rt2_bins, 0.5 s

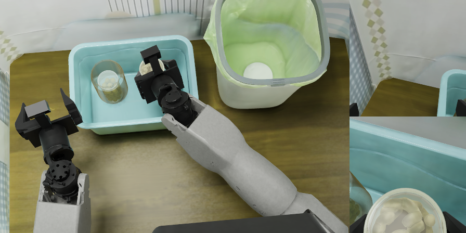R 595 88 165, 73 26 -63, 35 -94 1, 65. L 489 335 291, 92 28 -28, 29 -96 -1, 87. Camera 153 64 1273, 27 -2 -96, -8 -100 0

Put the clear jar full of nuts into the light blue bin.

0 132 129 102 124 134 127 125 128 128 128 128 128 128 7
